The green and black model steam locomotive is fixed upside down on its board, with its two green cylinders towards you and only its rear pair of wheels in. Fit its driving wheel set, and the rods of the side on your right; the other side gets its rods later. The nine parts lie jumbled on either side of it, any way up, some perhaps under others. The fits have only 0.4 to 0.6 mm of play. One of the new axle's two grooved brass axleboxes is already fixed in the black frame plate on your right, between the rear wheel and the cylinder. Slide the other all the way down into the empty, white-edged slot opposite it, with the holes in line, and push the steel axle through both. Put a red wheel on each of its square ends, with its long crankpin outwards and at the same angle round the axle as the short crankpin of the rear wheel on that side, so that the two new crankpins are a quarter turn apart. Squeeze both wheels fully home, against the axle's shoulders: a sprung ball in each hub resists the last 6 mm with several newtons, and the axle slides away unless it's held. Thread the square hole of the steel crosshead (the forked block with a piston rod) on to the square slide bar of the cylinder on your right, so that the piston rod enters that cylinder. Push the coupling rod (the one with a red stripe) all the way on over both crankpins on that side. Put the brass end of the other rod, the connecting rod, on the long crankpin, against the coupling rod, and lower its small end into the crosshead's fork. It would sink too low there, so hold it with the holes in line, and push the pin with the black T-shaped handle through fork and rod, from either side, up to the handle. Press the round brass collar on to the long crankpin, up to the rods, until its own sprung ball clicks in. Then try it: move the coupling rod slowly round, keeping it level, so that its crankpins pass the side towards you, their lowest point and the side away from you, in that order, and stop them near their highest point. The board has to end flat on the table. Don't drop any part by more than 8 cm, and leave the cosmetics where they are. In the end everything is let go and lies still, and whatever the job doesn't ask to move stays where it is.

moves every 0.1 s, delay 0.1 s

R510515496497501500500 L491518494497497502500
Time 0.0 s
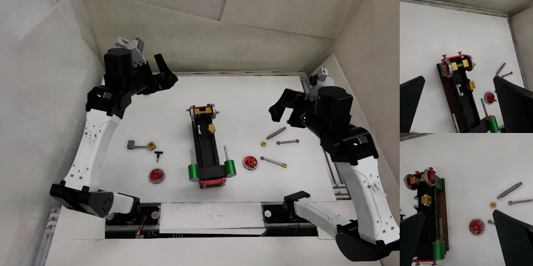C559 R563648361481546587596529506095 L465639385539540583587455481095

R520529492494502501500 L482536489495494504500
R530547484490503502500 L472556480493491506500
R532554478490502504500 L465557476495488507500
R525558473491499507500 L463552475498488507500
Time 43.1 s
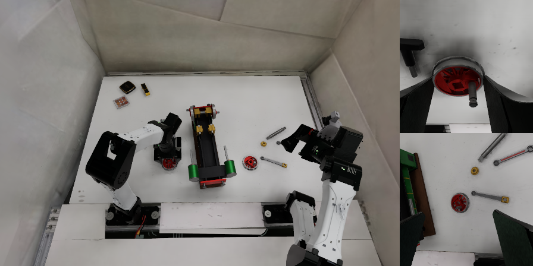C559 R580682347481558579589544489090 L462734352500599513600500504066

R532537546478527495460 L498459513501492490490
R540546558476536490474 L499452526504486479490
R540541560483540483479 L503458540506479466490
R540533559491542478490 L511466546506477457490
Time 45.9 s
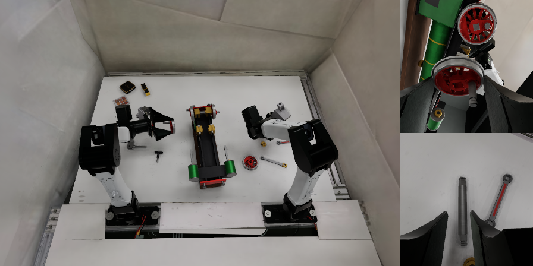C559 R584723389576542550555500416032 L463706382589522539507408538066

R505495498500502496500 L502490490505509490490
R504499497499501497500 L503491490505509491490
R503502496498500498500 L504494488505509492490
R502503496 L505496486504509493490
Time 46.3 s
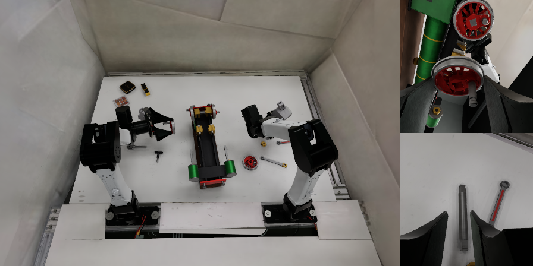C559 R585721390579537549553501415032 L464705382592516537501407537066

R501504496 L506497484505509493490
R501504497 L507497484505510494490
R501504497 L507498483505510494490
R500504497 L509497482505510495490
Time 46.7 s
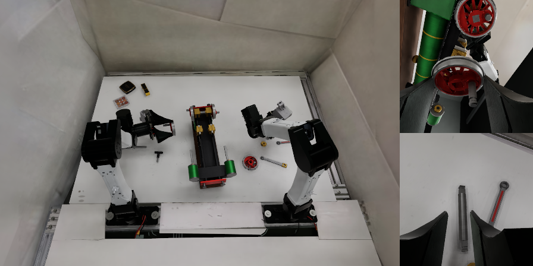C559 R585720390579537549553501415032 L464706380593512535498407537066

R500504497 L509498480504510495490
R500503497 L509499480504510495490
R500503498 L506498484504509496490
R500502499 L504496487504508497490
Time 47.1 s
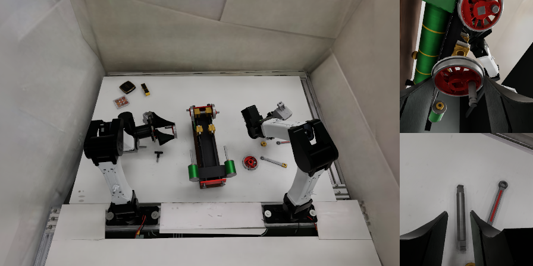C559 R586721389579537549553500415032 L466708377594509532496407536066

L502494489504507498490
L502495490504506498490
L502495490504506498490
L502496490504506499490
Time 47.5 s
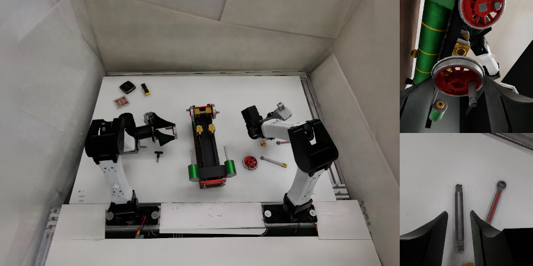C559 R586721389579537549553499415032 L467707376595507530496406535066

L502498491502505499490
L502500494501504499490
L501500497
hold
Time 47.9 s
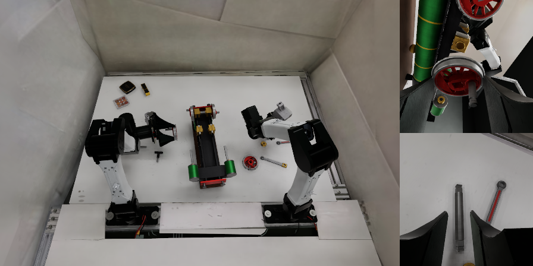C559 R586721389579537549553499415032 L467706374597505526496406533066

hold
hold
hold
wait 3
R499513501
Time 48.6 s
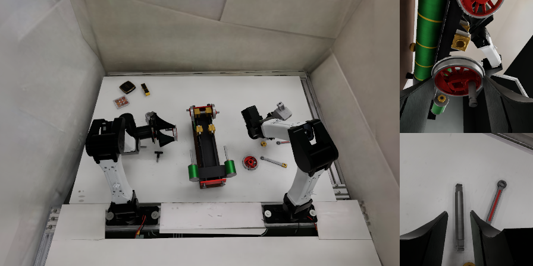C559 R586721389579538549553499415032 L467706374597505525496406533066

R498525502
R499531502
R499529502
R498518503
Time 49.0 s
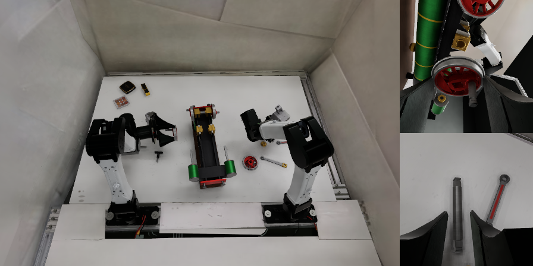C559 R586730388579538548553496415032 L467706374597505525496406533066

R497511505503500502500
R498507504503500502500
R498505503
R499503501
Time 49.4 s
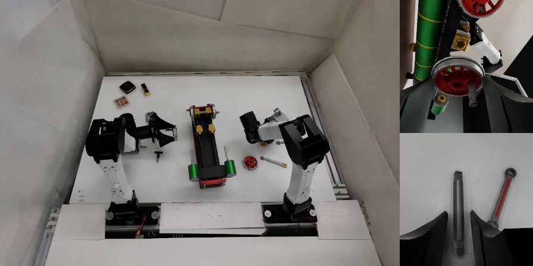C559 R585732389578539549553498415032 L467706374597505525496406533066

R500502501
hold
hold
hold
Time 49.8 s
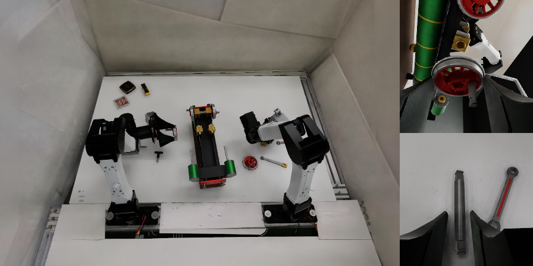C559 R585732389578539549553500415032 L467706374596505526496406533066

R500501500500500500474
R500501500500500500474
R500500500500500500482
R500500500500500500492
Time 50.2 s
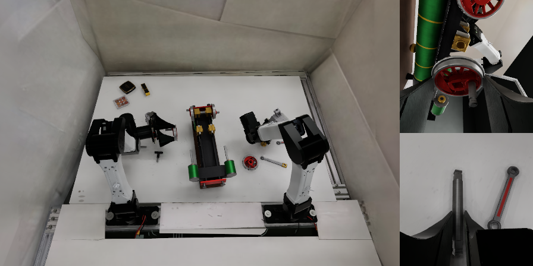C559 R585733389578539549553500415015 L467706374596505526496406533066

R500500500500500500492
R500500500500500500492
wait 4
R500485500499499500490
R499470500
R492462504487492502490
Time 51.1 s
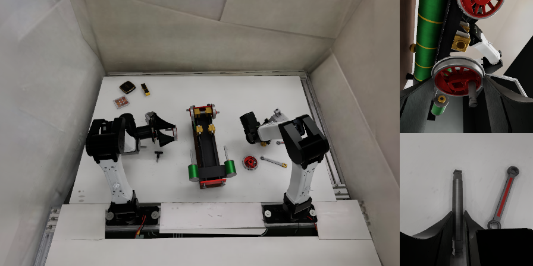C559 R585733389578539549554499416015 L467706374596505526496406533066

R485454509477486504490
R478450514468477507490
R475453510461471508490
R477456497456464508490
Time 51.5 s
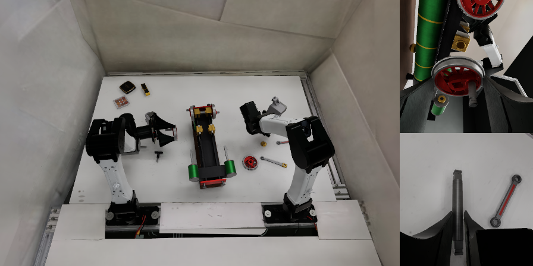C559 R579724393569553550565486425015 L467706374596505526496406533066

R477456488455459509490
R476450479458454511490
R476443473462451513490
R474442469468447515490
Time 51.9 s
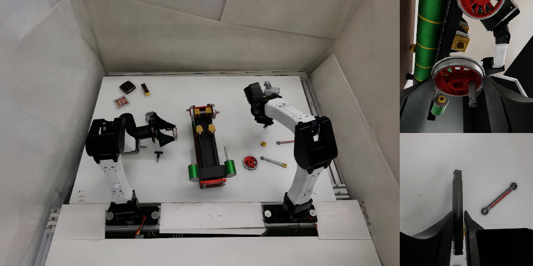C559 R572714393546578543587470462015 L467706374596505526496406533066

R473443467472445518490
R471452467476444520490
R469459468478443523490
R467469470482443526490
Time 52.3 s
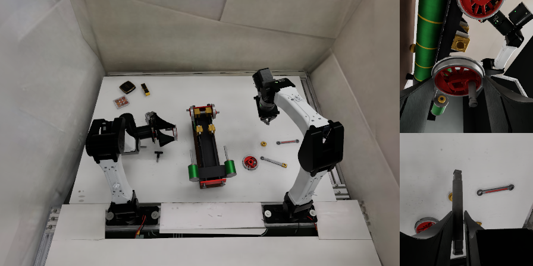C559 R564701386509595530597485521015 L467706374596505526496406533066

R464475472485442529490
R461487476488443532490
R458495479490443535490
R455504485494446539490
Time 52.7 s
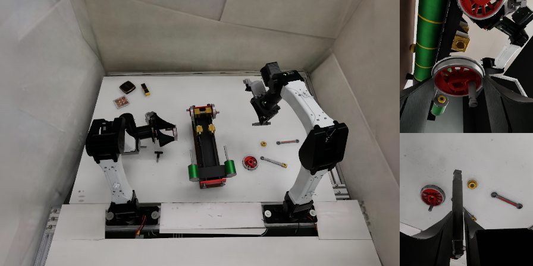C559 R556698380474596510574513566015 L467706374596505526496406533066

R452507488497448543490
R450504494505453548490
R449500498510458553490
R450492502516466557490
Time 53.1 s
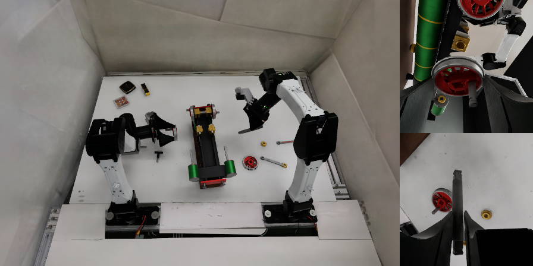C559 R546706379443581487529535589015 L467706374596505526496406533066

R452488504518472559490
R456484505517481551490
R458479507516488544490
R461476504512494532490
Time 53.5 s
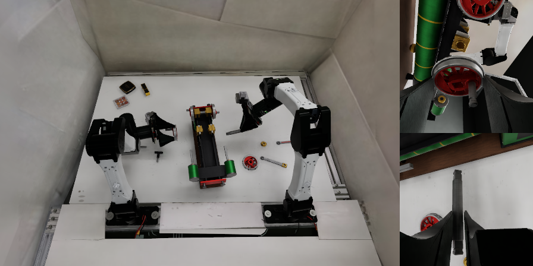C559 R538709379421557478496531595015 L467706374596505526496406533066

R462474502508498524490
R471476501504499517490
R476475498502500514490
R483472498501500512490
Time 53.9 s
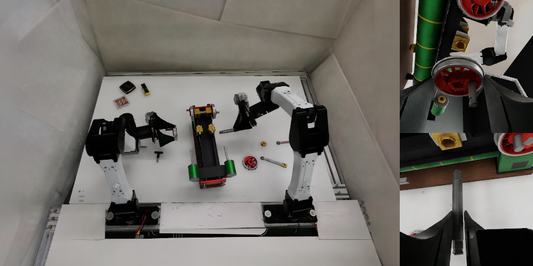C559 R531710381414547479488521597015 L467706374596505526496406533066

R487473498499501511490
R488473496499501511490
R488473496499501511490
R489474496499501510490
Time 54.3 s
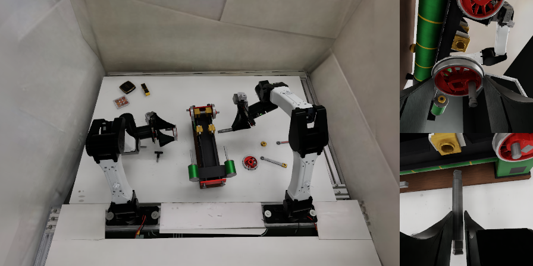C559 R530710381413546479488521597015 L467706374596505526496406533066

R490476496500500509490
R493481497500500507490
R495488498499500505490
R498495498
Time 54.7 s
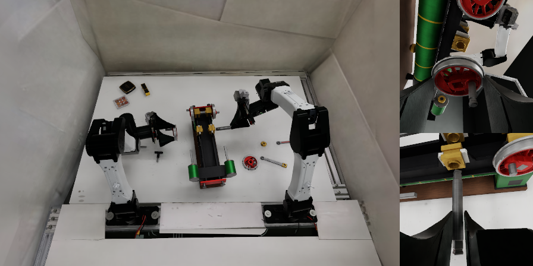C559 R528704380410539480487520597015 L467706374596505526496406533066

hold
hold
hold
hold
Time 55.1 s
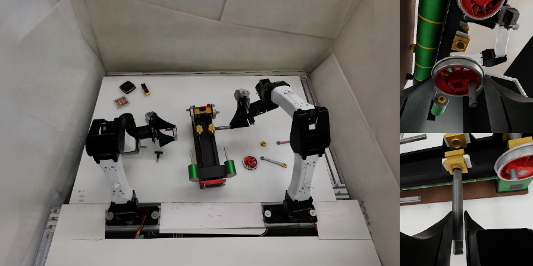C559 R528703380409537479487521597015 L467706374596505526496406533066

R501502501
R501501502
R501501502
R501501502
R501502502
R501502501
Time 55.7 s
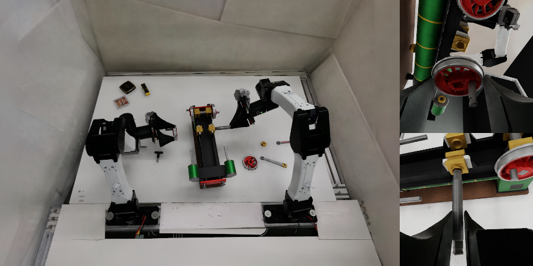C559 R528703380409537479487521597015 L467706374596505526496406533066

R501503501
R501503501
R501503501
R501502501
R500503501
R498503500498500500490
R497504500
R495503500
R494504500
R492504500
R492505500
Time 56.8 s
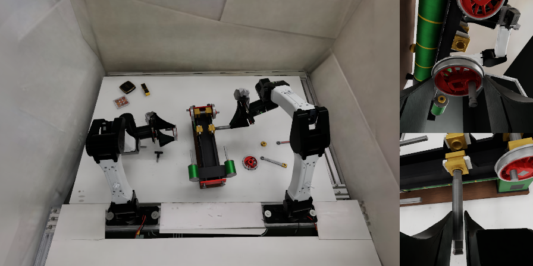C559 R527703380410537479487522597015 L467706374596505526496406533066

R492505499
R492505498
R493504497
R494503498
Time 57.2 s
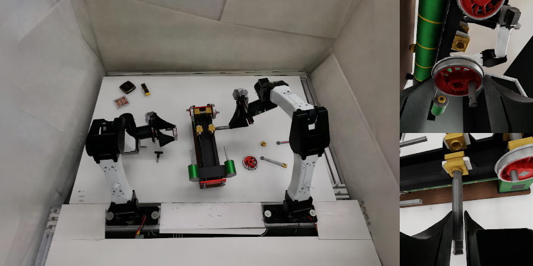C559 R526703380410538479487523596015 L467706374596505526496406533066

R495502497
R494502498
R493502498
R492502499
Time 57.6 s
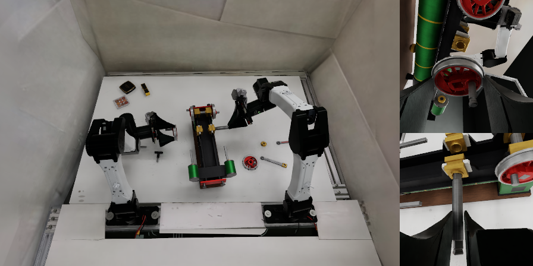C559 R525703380410538479487523596015 L467706374596505526496406533066

R492502500
R492503499
R492504499
R492504499
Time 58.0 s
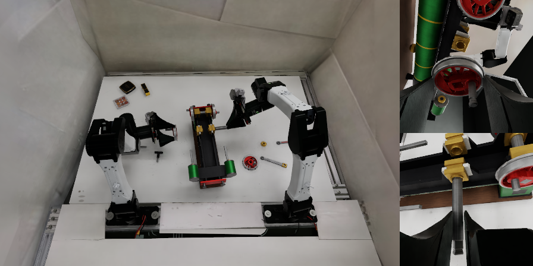C559 R523703379410538478487524596015 L467706374596505526496406533066

R494504498
R495503498
R496503498503500501490
R496502498503499501490
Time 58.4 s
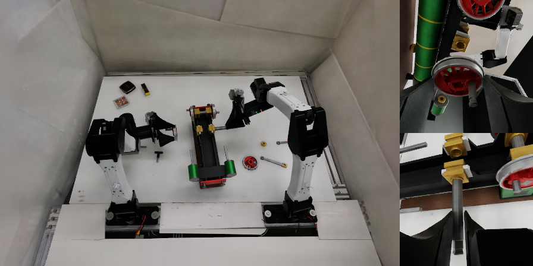C559 R523703379410537479488526596015 L467706374596505526496406533066

R496501498503499501490
R496501499503499501490
R495501499503499501490
R495501500503499501490
R495502500503499501490
R495502500503499501490
R495503500503499501490
R495503500503499501490
R495502499503499501490
R495502499504499501490
